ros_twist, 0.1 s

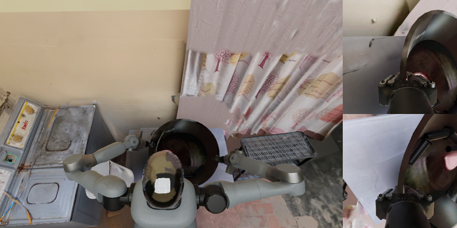R 365 -349 174, 36 34 -87, 15 90 42, 13. L 466 92 174, 33 -49 -81, -25 -87 42, 15. Camera -176 -17 1560, 56 0 -83, 2 -100 2

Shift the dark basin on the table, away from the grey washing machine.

right_twist: {linear: {x: -0.018, y: -0.034, z: -0.026}, angular: {x: 0.00, y: 0.02, z: -0.02}}
right_gripper: {position: 0.000}
left_twist: {linear: {x: -0.004, y: -0.039, z: -0.025}, angular: {x: -0.01, y: 0.08, z: -0.05}}
left_gripper: {position: 0.000}
